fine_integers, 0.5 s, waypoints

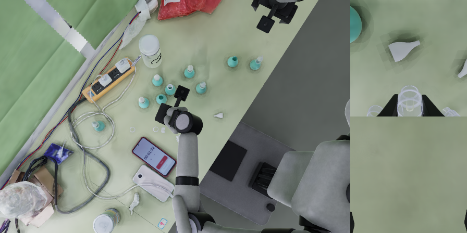R 293 -464 187, 0 0 -100, 100 -2 0, 89. L 430 -9 72, 3 -10 -99, -100 -8 -3, 18. Camera 362 101 1157, 6 -11 -99, -89 -46 0
29320,-46396,18694,-22391,-22001,70,8916,42977,-893,7218,22631,-20963,1496,1835

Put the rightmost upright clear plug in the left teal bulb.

29293,-46397,18700,-22391,-21997,83,8916,49099,-3242,11491,23843,-17298,3881,619
